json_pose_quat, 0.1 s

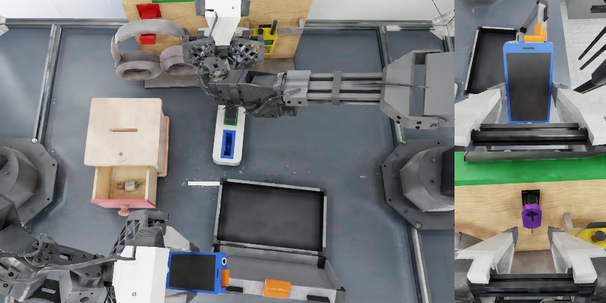R 287 -9 182, 87 -2 -49, 0 -100 2, 35. L -179 42 276, -3 -74 -67, -100 3 0, 52. Camera -163 -9 792, 30 -1 -96, 0 -100 1
{"right": {"position": [0.287, -0.009, 0.182], "rotation": [0.011, 0.863, 0.004, 0.506], "gripper": 0.035}, "left": {"position": [-0.179, 0.042, 0.276], "rotation": [0.291, 0.636, -0.657, 0.279], "gripper": 0.052}}

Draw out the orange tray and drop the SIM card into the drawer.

{"right": {"position": [0.255, -0.008, 0.205], "rotation": [-0.005, 0.863, 0.016, 0.506], "gripper": 0.036}, "left": {"gripper": 0.036}}
